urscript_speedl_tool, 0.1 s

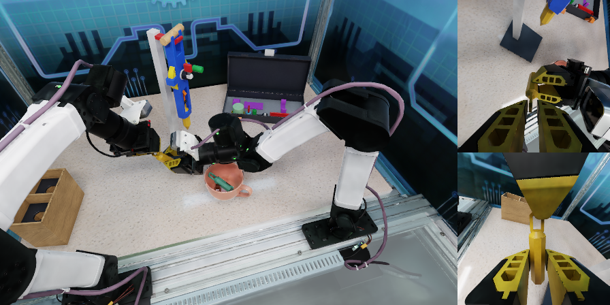R -160 530 444, -97 23 4, -4 -33 94, 22. L -188 473 428, 34 87 35, 94 -34 -8, 15. Camera 694, 0 75 66, 100 0 0

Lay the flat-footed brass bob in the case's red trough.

speedl(in_tool([0.000, 0.000, 0.000, 0.00, 0.00, 0.00]), a=5) # right
rq_move(255) # right
speedl(in_tool([0.000, -0.001, 0.004, 0.00, 0.00, 0.00]), a=5) # left
rq_move(216) # left
